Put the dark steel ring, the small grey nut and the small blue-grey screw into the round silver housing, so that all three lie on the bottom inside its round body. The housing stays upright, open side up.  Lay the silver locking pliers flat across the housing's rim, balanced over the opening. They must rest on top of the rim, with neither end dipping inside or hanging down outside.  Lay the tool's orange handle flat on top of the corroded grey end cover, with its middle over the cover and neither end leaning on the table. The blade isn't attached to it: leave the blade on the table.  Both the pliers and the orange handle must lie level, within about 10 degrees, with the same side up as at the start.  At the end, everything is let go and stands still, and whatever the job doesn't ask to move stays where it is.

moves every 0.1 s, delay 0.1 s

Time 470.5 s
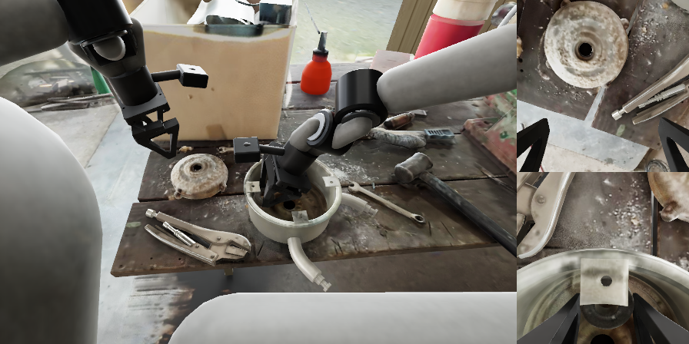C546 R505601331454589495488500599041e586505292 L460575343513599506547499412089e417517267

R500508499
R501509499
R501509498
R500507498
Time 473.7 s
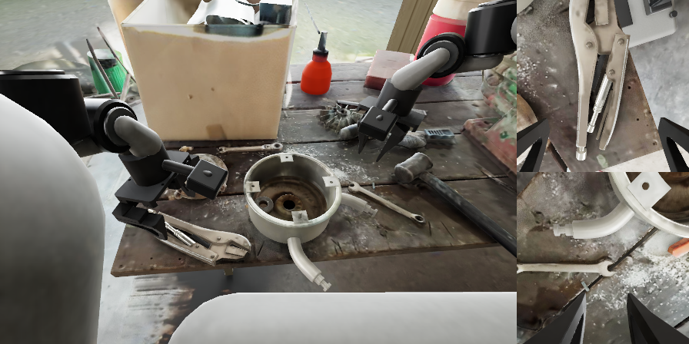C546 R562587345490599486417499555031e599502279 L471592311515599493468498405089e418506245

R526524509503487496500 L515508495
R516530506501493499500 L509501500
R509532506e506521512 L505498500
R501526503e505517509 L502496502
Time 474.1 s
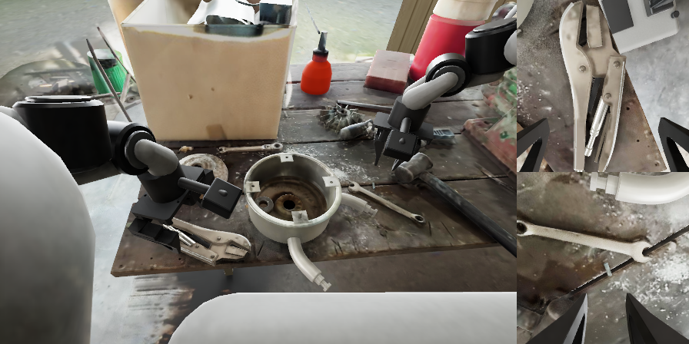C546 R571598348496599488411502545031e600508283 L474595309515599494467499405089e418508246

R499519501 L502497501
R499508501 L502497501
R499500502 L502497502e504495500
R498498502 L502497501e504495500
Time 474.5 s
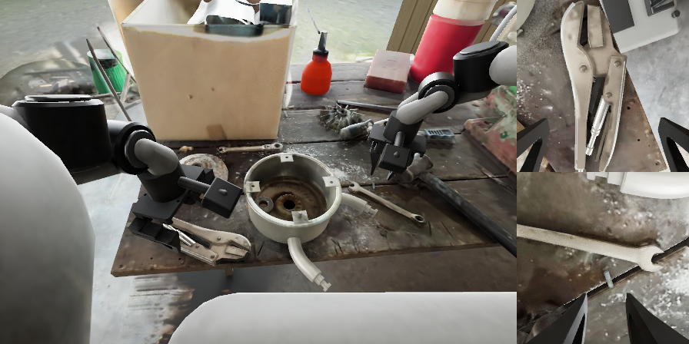C546 R571603348495599487411501545031e601512285 L475595309515599494467500406089e418507246

R498499501 L499496504
R498498502 L499498502
R498498501 L501503495
R498498501 L501501496
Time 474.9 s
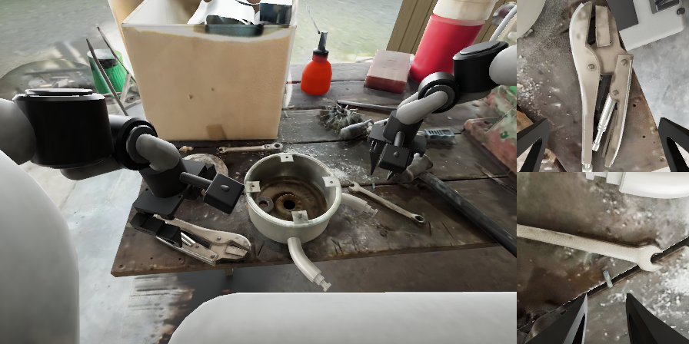C546 R571603348495599488411501545031e601512285 L475595309515599495467500406089e419507246

R499498501 L499498501
L499498501
hold
hold
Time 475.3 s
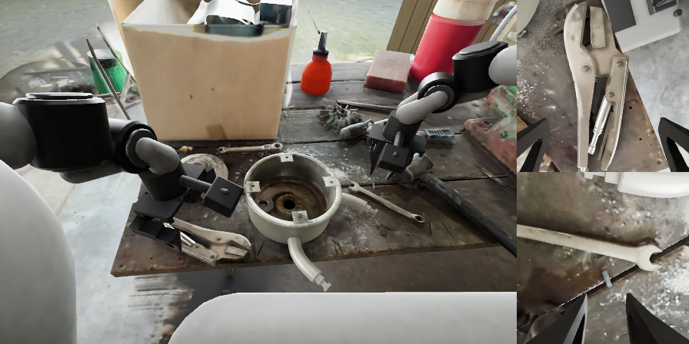C546 R570603349495599488411501545031e601512285 L475594310514599495467501406089e419507246

hold
hold
R500500500 L500502501
R499501500 L501505502
R499502499 L501505501499501500500
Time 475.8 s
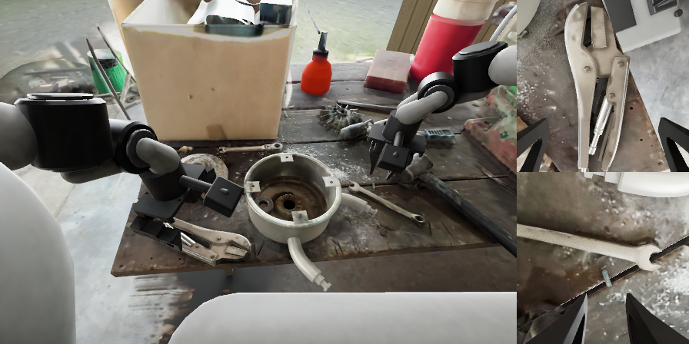C546 R570603349495599488411501545031e601512285 L475595310515599496467501406089e419507247

R500502499 L500506500
R500503499 L499507501
R500503499 L500506500e505495505
R500503498 L500506500e506494505
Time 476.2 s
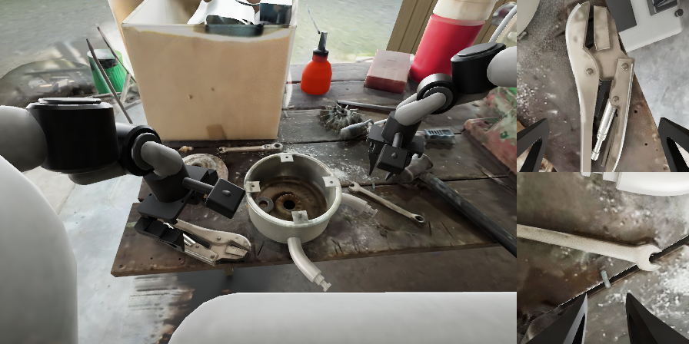C546 R570604349495599488411501545031e601512285 L475599309515599493467499406089e419508249

R500503498 L500500506501502501500
R500502498 L501498509502502500500
R500503497 L500504502
R499504497 L500505502
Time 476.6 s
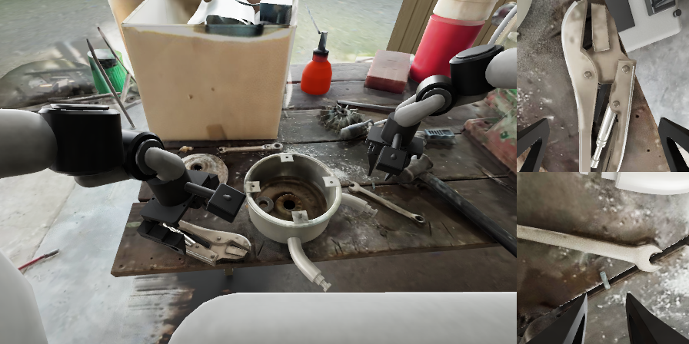C546 R570605349495599489411500546031e601512286 L475600311515599494466500406089e420507251

R499504497 L500505501
R499504497 L499506501500501501500
R500504497 L499507500e504496506
R500503498 L499507499e505495505
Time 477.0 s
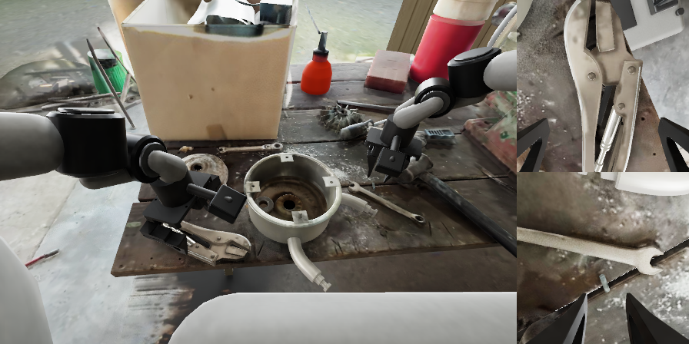C546 R570606349495599489411500546031e601513286 L475603311515599493465499406089e420508253

R500504497 L500502503
R499504498 L501500506
R500504498 L500503501
R500504497 L500505501
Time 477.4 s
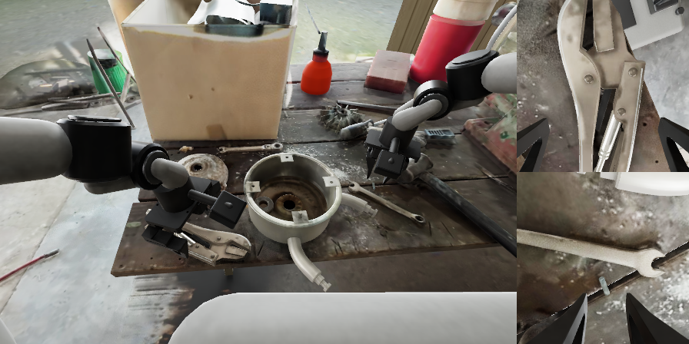C546 R570607349494599488411500545031e601513286 L476604312515599494465500406089e421507254

R501505498 L500507500
R501504498 L499507499
R500505498 L499506499
R501505498 L498507499
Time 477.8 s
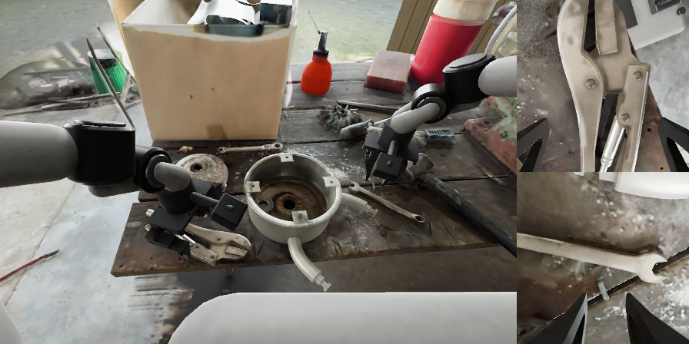C546 R569609349494599488411500545031e601514287 L476606312515599494464500407089e421508256

R501504498 L498507499e503497505
R501504498 L498507499e504497505
R501505499 L500504502
R502505499 L502501503
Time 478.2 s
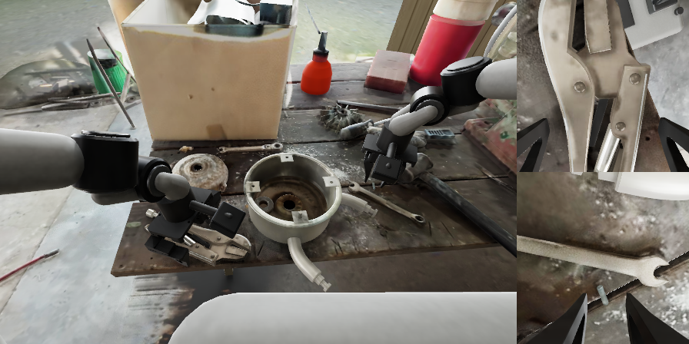C546 R569610348494599488411500545031e601515287 L475610311515599494465499406089e422508258

R502504499
R502503499
R502504499
R502505499
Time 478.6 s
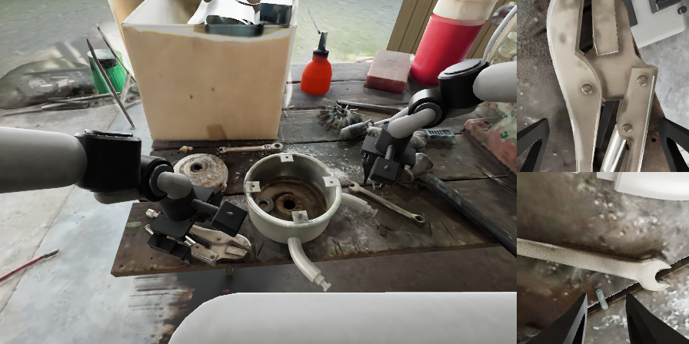C546 R569611348494599488411500545031e600515287 L476610311515599494465500407089e422508258

R502505499
R502505499
R502503499
R500500500 L500500500
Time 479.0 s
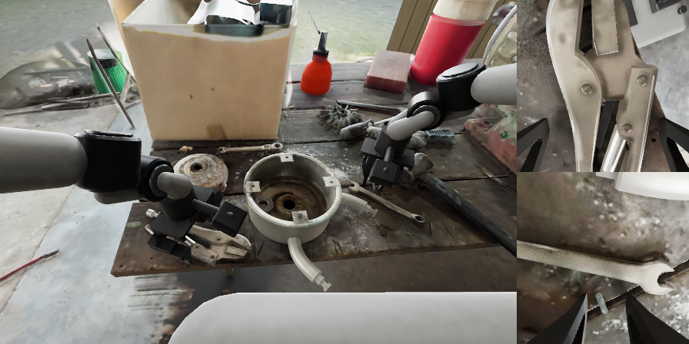C546 R569612348494599488411500545031e600516288 L476610311515599494464500407089e422509258

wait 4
L499501500
L500502500
R501500500500500500468 L500501500500500500460
R501500500500500500468 L500500499500500500460
